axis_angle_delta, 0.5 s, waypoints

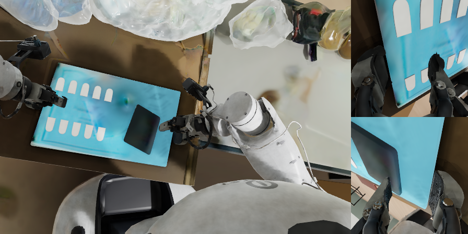R 270 -36 27, 0 54 -84, -26 -81 -52, 52. L 353 265 26, -2 -51 -86, -25 -83 50, 52. Camera 148 199 852, 18 -29 -94, -6 -96 29

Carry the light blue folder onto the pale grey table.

right position: 0.0 1.2 5.1; rotation: 0.84 -0.38 0.39 2.5; gripper: 4.8
left position: -0.6 -1.9 4.4; rotation: -0.92 0.12 -0.38 2.7; gripper: 4.8
